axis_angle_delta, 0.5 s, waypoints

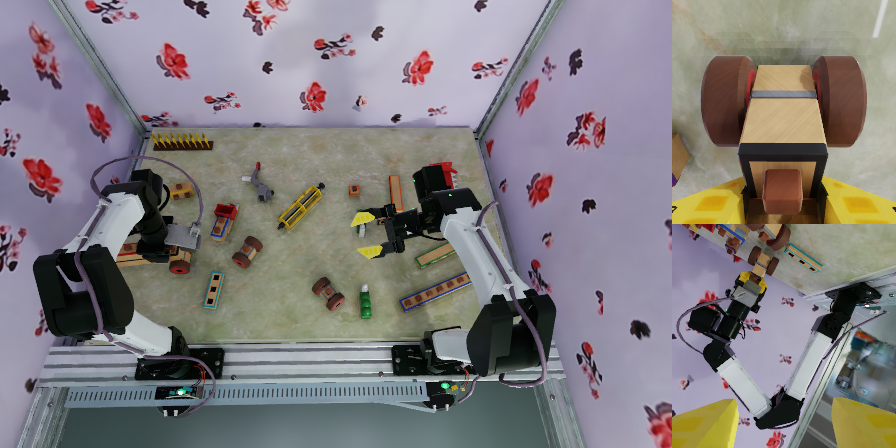R 220 -115 236, -6 92 -38, -86 -24 -44, 48. L 263 368 79, -4 14 -99, -100 -4 3, 31. Camera -121 -44 912, 48 -3 -88, -2 -100 2

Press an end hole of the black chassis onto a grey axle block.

right position: 0.0 0.1 0.0; rotation: -0.11 0.99 -0.01 0.6
left position: 0.2 -0.4 -0.8; rotation: -0.88 -0.38 -0.28 5.3; gripper: 0.0
